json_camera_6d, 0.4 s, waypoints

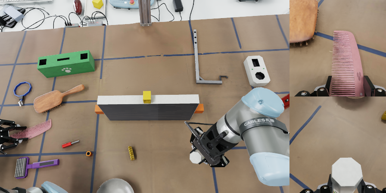R 181 204 638, -27 62 74, -57 -72 39, 39. L -537 166 835, 64 7 76, 38 84 -40, 53. Camera 813, -6 -41 -91
{"right": {"position": [0.181, 0.204, 0.638], "rotation": [-0.778, 0.317, -0.542, -0.569, -0.721, 0.395], "gripper": 0.039}, "left": {"position": [-0.537, 0.166, 0.835], "rotation": [0.665, -0.546, -0.510, 0.382, 0.835, -0.395], "gripper": 0.053}}

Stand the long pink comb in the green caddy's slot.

{"right": {"position": [0.166, 0.240, 0.698], "rotation": [-0.730, 0.639, 0.243, -0.524, -0.751, 0.401], "gripper": 0.000}, "left": {"position": [-0.538, 0.166, 0.835], "rotation": [0.665, -0.546, -0.510, 0.382, 0.835, -0.395], "gripper": 0.014}}
